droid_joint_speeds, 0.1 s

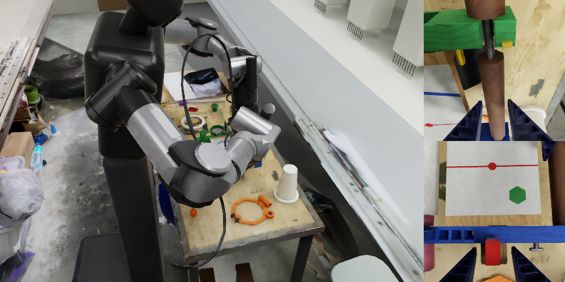R joints -50 -64 52 -114 -88 65 -137, 301 -108 90, -8 49 -87, 98 18 0, 39. L joints -67 43 -60 -103 73 74 -80, 355 10 95, 4 -26 -97, 99 16 0, 30. Camera 113 -981 905, 9 78 -62, 99 -12 0

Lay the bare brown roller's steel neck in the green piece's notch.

[-0.04, -0.07, -0.05, -0.02, -0.13, 0.05, -0.04, 0.61, -0.05, 0.09, 0.04, -0.13, 0.06, 0.07, -0.07, 0.71]
